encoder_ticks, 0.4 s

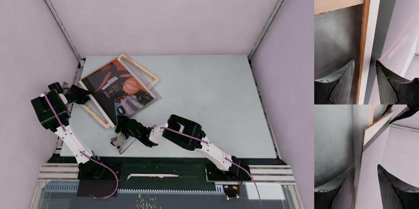R joints 67 140 77 44 5 -88, 280 238 31, 44 83 -33, 16 29 94, 34. L joints 32 125 71 1 42 -37, 450 442 25, 73 -33 -60, 46 -41 79, 33. Camera -156 -8 970, 49 4 -87, 1 -100 -4
2815,3637,2919,2546,2107,1048,34,2417,3466,2851,2058,2529,1621,33

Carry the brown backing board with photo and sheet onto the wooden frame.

2816,3638,2916,2553,2127,1049,34,2418,3462,2838,2059,2554,1627,34
